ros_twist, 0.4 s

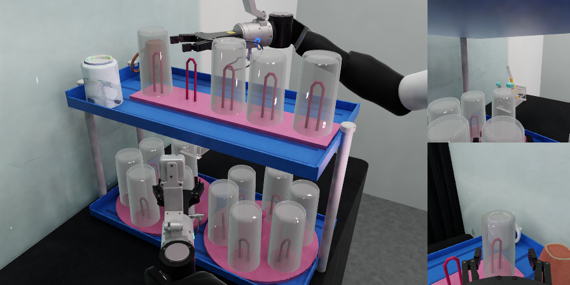R 643 -83 418, 58 81 0, 81 -58 -1, 70. L 587 24 136, 57 -82 -1, -82 -57 0, 71. Camera 165 589 631, 44 -75 -49, -86 -50 0

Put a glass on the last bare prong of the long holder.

right_twist: {linear: {x: 0.000, y: -0.001, z: -0.001}, angular: {x: 0.00, y: 0.00, z: 0.00}}
right_gripper: {position: 0.071}
left_twist: {linear: {x: 0.000, y: 0.001, z: -0.001}, angular: {x: 0.00, y: 0.00, z: 0.00}}
left_gripper: {position: 0.069}
